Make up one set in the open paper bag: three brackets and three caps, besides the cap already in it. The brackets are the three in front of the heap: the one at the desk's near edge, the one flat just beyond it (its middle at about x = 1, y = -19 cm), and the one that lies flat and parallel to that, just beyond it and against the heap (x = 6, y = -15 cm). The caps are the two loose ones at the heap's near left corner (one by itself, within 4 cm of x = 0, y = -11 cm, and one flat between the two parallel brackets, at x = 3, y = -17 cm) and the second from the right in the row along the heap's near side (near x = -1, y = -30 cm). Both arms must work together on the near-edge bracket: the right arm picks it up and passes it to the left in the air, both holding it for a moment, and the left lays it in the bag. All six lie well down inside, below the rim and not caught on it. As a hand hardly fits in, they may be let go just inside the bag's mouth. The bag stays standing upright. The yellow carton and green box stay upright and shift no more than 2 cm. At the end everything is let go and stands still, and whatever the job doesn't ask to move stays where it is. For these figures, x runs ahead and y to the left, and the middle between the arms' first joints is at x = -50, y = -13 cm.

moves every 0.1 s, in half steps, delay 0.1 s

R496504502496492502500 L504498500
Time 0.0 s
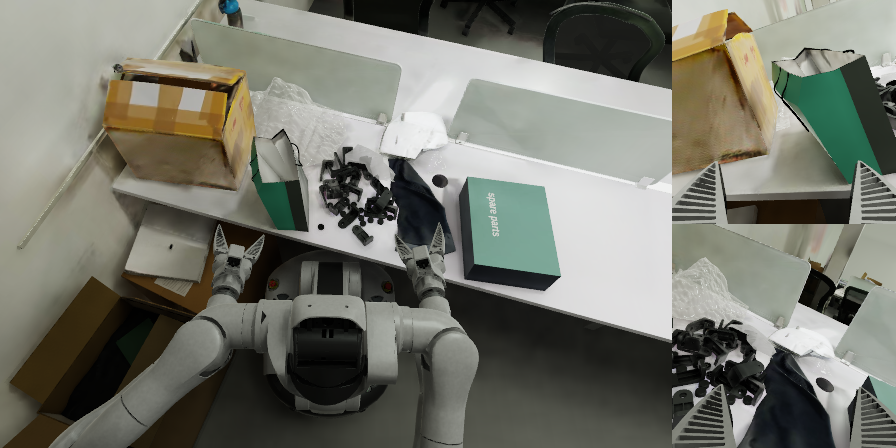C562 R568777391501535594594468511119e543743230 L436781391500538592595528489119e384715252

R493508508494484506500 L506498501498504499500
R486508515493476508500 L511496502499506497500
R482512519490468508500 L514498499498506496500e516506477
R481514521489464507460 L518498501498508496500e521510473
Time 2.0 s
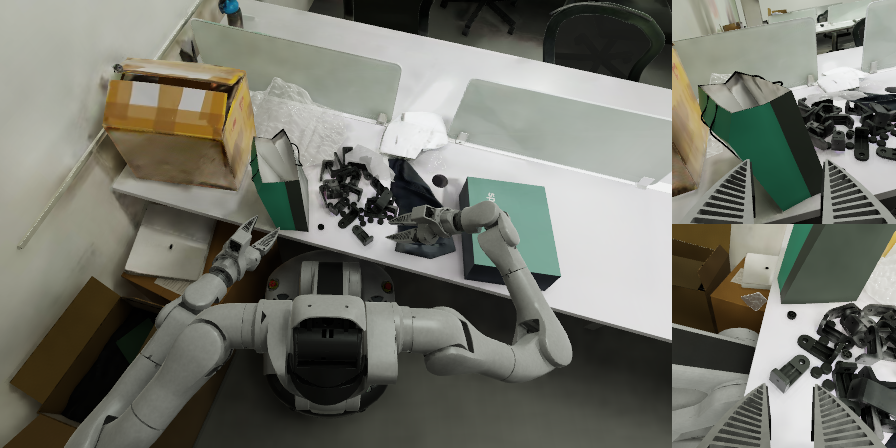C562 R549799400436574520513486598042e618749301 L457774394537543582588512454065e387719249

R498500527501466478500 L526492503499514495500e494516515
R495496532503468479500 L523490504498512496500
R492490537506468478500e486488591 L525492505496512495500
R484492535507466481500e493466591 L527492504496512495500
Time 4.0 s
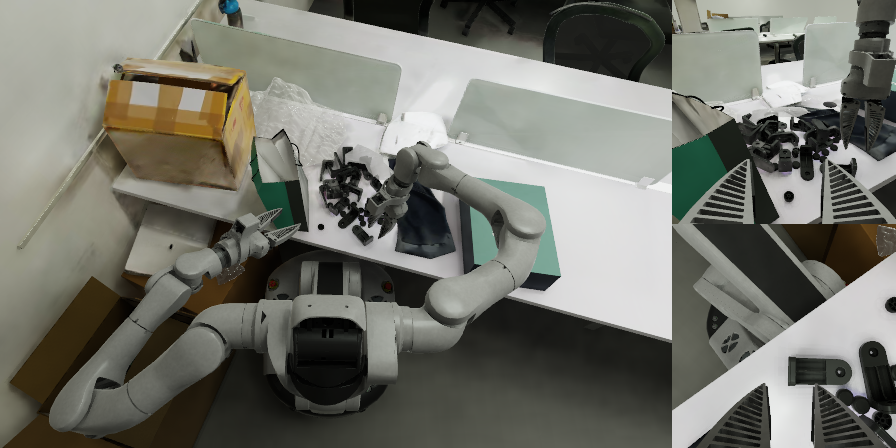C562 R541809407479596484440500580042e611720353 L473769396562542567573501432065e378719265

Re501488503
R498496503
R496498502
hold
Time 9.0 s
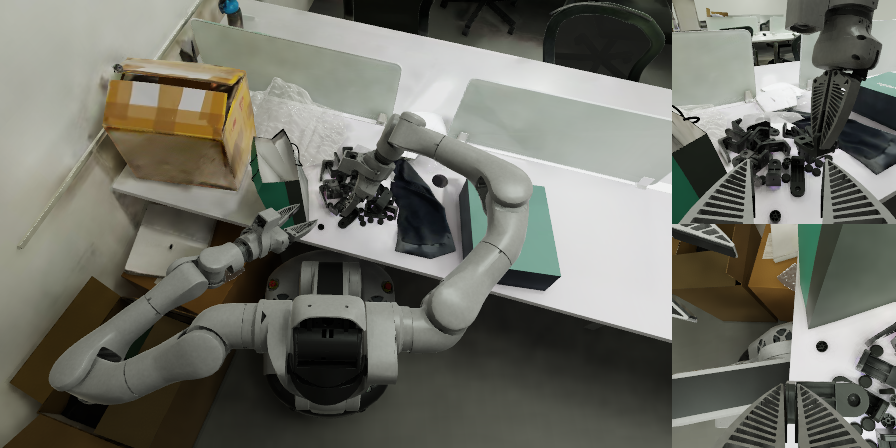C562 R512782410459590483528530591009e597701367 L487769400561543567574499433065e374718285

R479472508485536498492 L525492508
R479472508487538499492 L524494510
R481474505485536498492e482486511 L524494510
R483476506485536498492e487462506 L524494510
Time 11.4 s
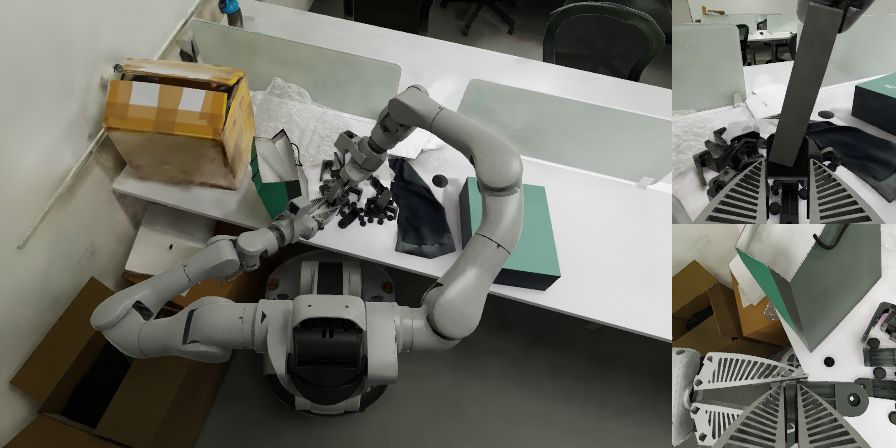C562 R503770413453587487561543566009e591682368 L505776413562543566573499432038e378732315

L502496501502502501463
L502496501502500501463
hold
hold
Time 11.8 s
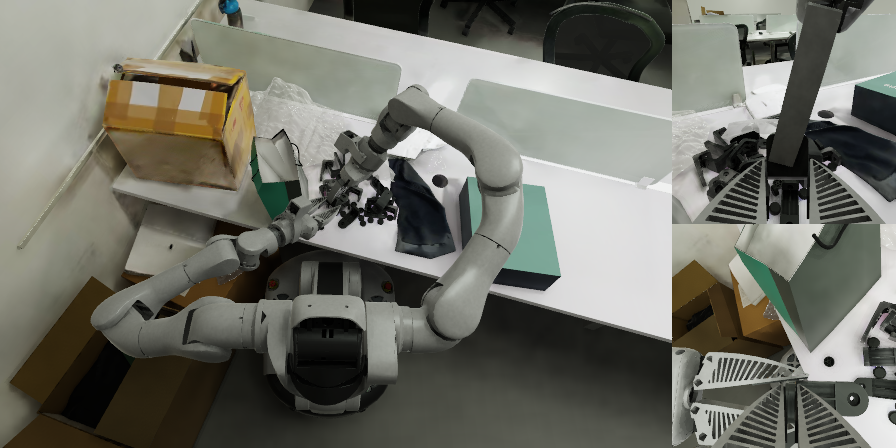C562 R503770413453587487562543566009e591682368 L505776413562543566573500432038e378732315

hold
hold
R502502501501500498532
R502502501501500498532
R500500500500500500524
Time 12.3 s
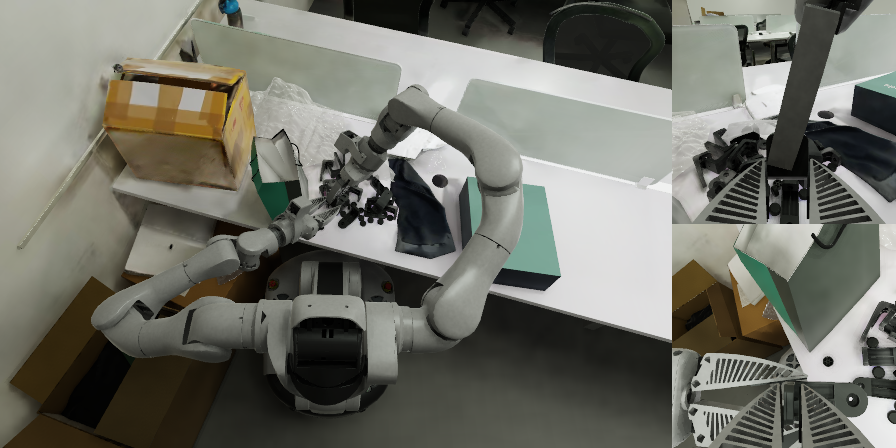C562 R504771413454588488562542566036e591682368 L506775413562542566573500432038e378732316

L497502501
hold
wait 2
R524482495 L486486508496504507490
R548464489 L472472516492506514490
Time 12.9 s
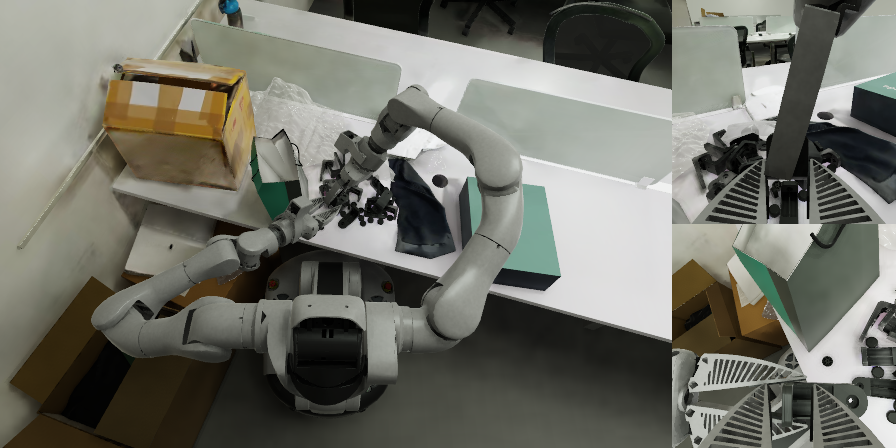C562 R504769412453587487561543566039e593681367 L505774413562544565573500431038e378730318

R567484504510502492500 L463460524490506522490
R570510520515502486500e531470471 L457452530490508524490
R566522522515502486500e524472475 L458442536496508523490
R553526533518502485500 L458446536494506522490e509456563
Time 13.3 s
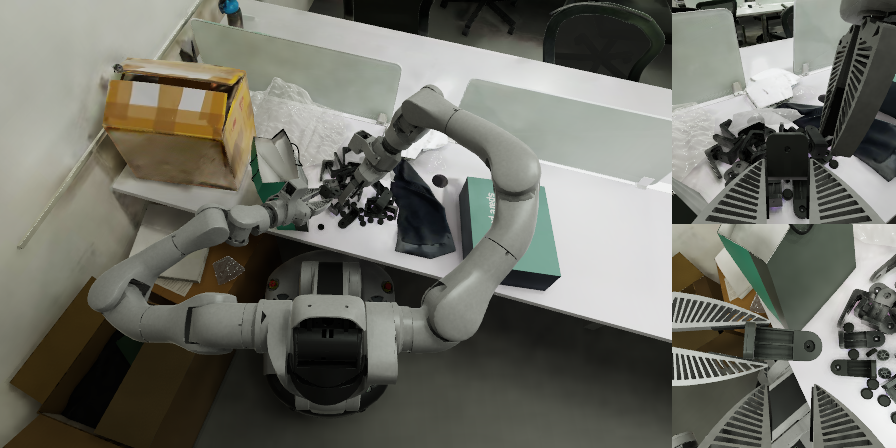C562 R517770414459591494565534568039e598678363 L498767417558558557568504427037e378721327

R550540538519504483500 L459448534494506522490e511446564
R546548536517504482500 L459440539495508520490
R527530521511502490500 L472454528499504513490
R524532519511500490500 L474458524496504514490
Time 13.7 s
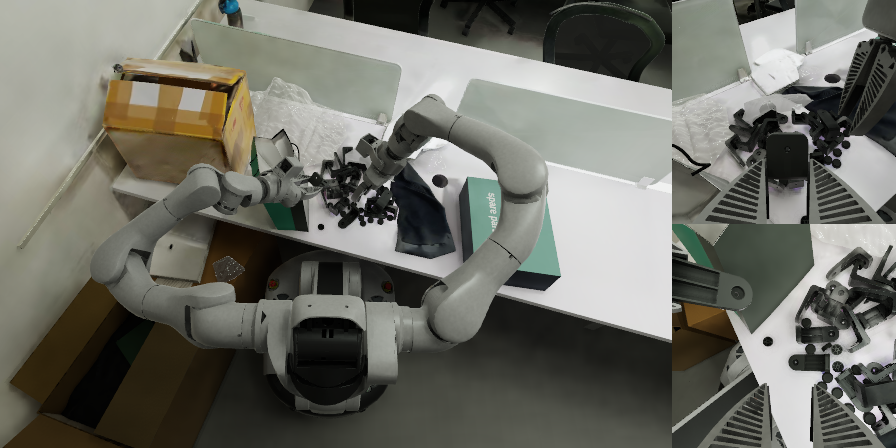C562 R526777420469595505569519570039e601677361 L490759423552568552565509424037e380711338

R535548527514502487500 L467468520492506518490e515432546
R540558530516502484500 L458452533493508519490e515408541
R527538518509502489500 L469454526497504512490
R510544511506502494493 L465458533499502513490
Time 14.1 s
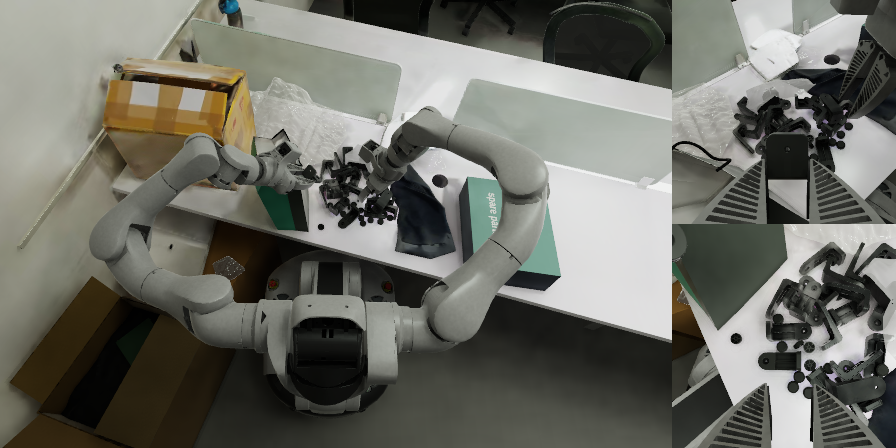C562 R532786425477596514571507570039e602679361 L484754427545577546560511421037e384698345

R505564515507502492493 L463474524492508518490
R504578509507500492500 L448450541495506520490
R501550503 L465444535502502513490
R496550500 L468452535503504511490
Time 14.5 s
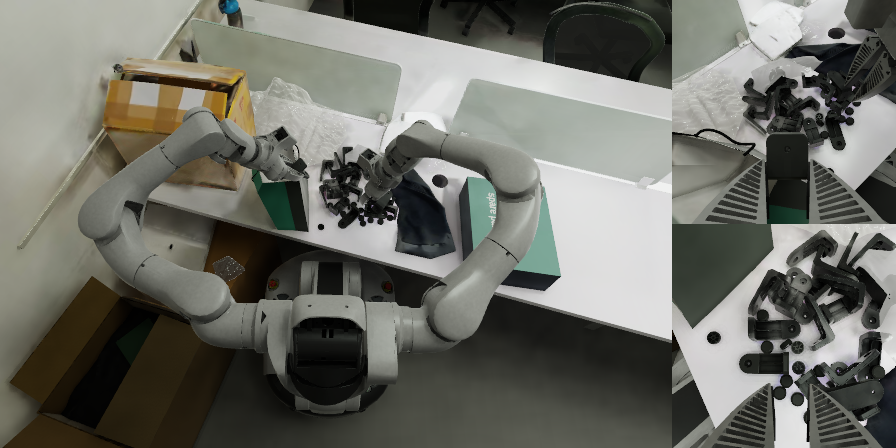C562 R532797427481596518572502569032e601684363 L477752431537584539556513418037e387682348

R488562505 L458482529493506517490
R485576503 L454474536493506519490
R492552502 L475468527497504512490
R500524500e497524505 L470482527496506514490
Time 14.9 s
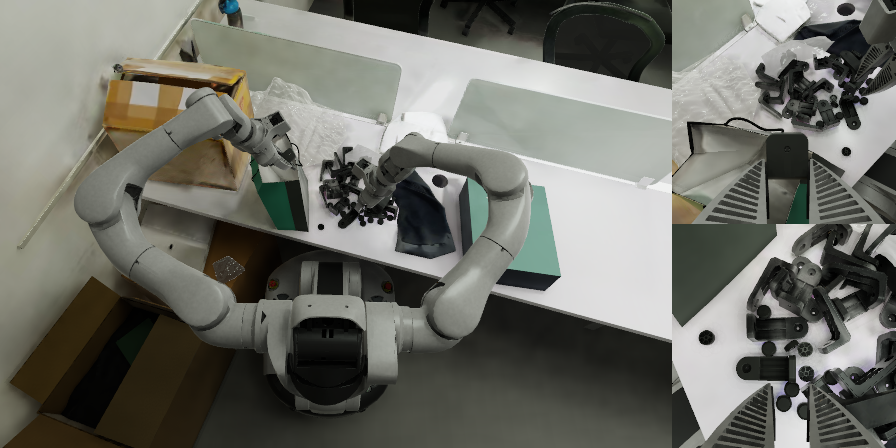C562 R529808427481596518572502570032e599689365 L469750436529590533551514415037e394670351

R506506506e502516501 L452506535491508520490e547442518
R508504502 L456502537491508520490e556438519
R508502502 L473504542497506512490
R507500504 L483532537497504510490
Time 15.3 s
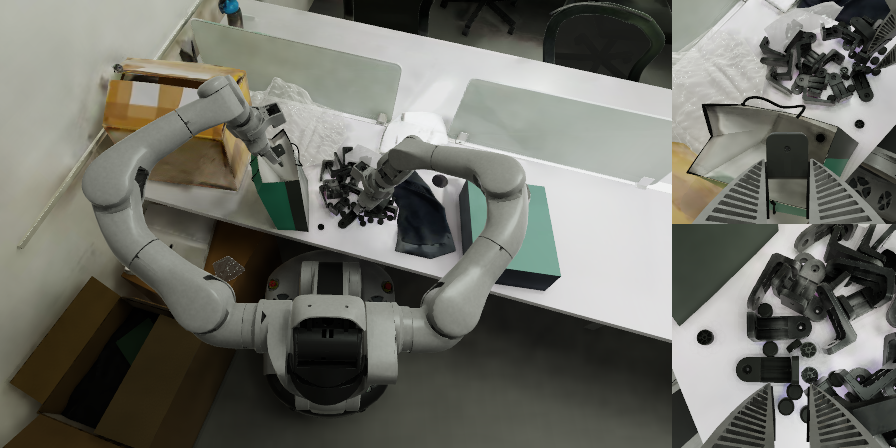C562 R529809428480596518572502569032e599691365 L459753443519595526545515412037e401663355

R508502502 L483558529495504509490
R505502503 L494568522497502505490
L503574515e515522525
L506574510e513522521
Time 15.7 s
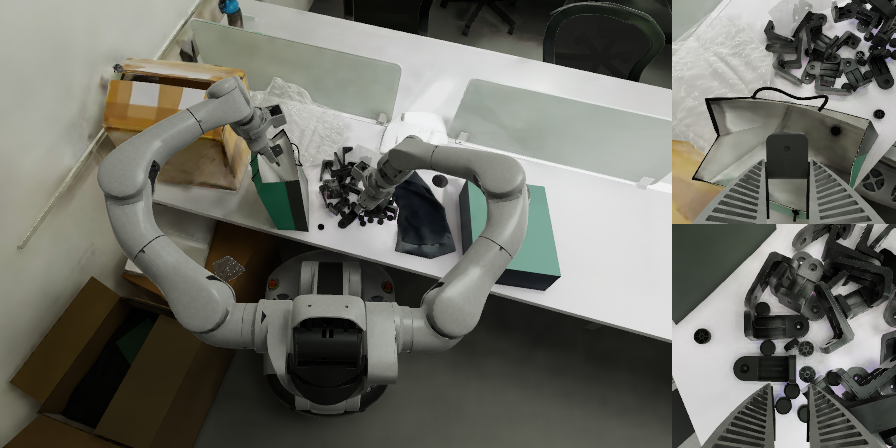C562 R529809428481596518572501569032e599691365 L457766448515596524543516411037e406665360

L508546507
L505540503
L504540505
L505538503
